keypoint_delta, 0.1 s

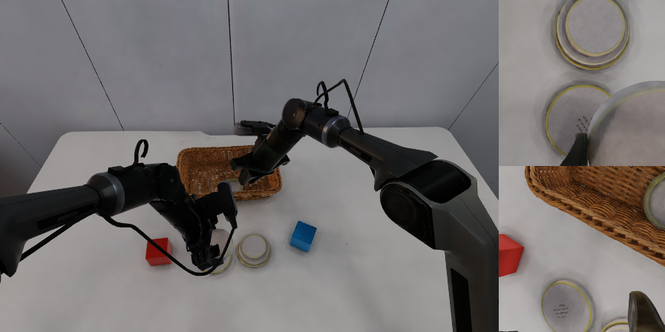R -7 542 413, -48 88 -2, 77 44 46, 19. L -76 556 249, 32 95 -4, 28 -13 -95, 76. Camera 688, 0 77 64, 100 0 0

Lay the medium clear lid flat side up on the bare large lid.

R486518517524519520530506536 L503520505455517513474500498
